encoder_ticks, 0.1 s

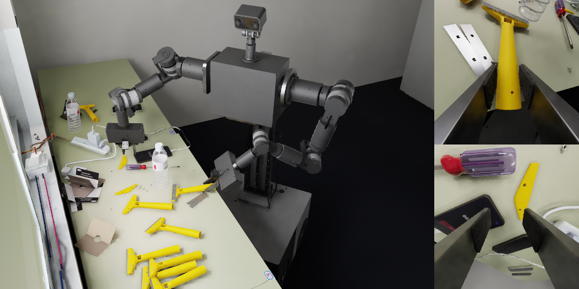R joints 144 -48 40 106 73 -121 -152, 346 -467 64, -20 -10 -97, 42 -91 1, 42. L joints -84 -103 158 -111 8 73 -16, 372 -52 23, 28 -67 -69, -77 -59 26, 27. Torso joints 500. Base. Camera 1702 624 1258, -75 -35 -56, -43 90 0
3683,1507,2504,3253,2882,673,319,42,1091,877,3847,790,2141,2884,1864,27,500,0,0,2048

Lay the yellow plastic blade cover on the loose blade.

3680,1515,2504,3244,2876,680,302,42,1091,877,3847,790,2141,2884,1864,15,500,0,0,2048
